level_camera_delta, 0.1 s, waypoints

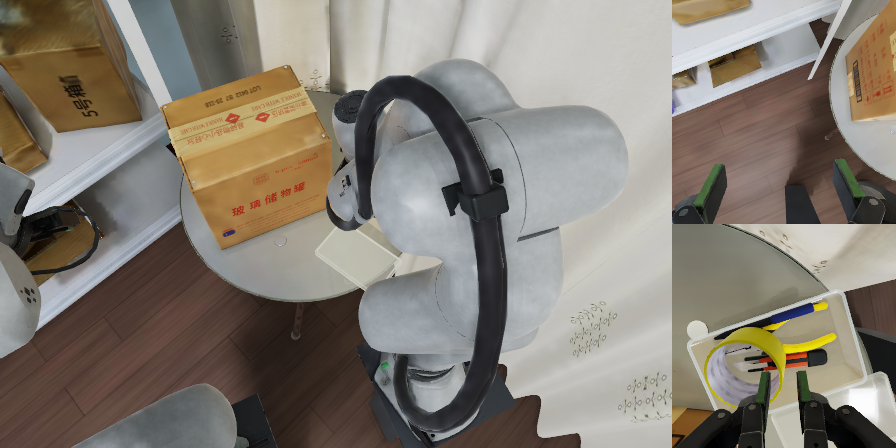R 96 960 561, 20 97 11, 54 -1 -84, 28. L -442 661 312, -20 88 42, 91 1 41, 91. Camera 1055, 0 89 45, 100 0 0

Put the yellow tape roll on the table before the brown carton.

R498524501500498502499
